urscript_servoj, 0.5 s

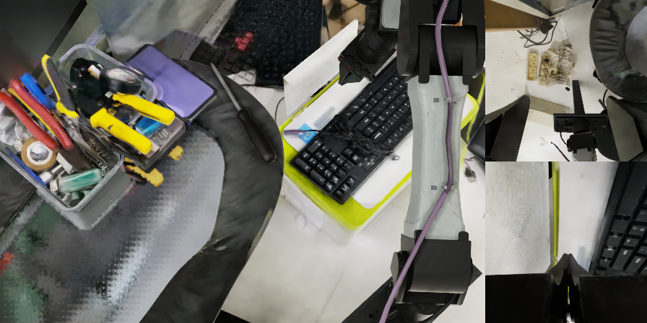R joints -42 158 103 -23 -7 40, 383 -599 211, 24 -5 -97, -96 -15 -23, 0. L joints 12 86 110 -87 5 11, 276 361 702, 46 0 -89, 1 -100 0, 87. Camera 36 -37 1215, 31 -26 -92, -64 -77 0
servoj([-0.7403, 2.7541, 1.7915, -0.3949, -0.1232, 0.7030]) # right
rq_move(255) # right
servoj([0.2108, 1.5018, 1.9148, -1.5147, 0.0931, 0.1878]) # left
rq_move(0) # left

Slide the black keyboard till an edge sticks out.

servoj([-0.7491, 2.8007, 1.8293, -0.3990, -0.1448, 0.7276]) # right
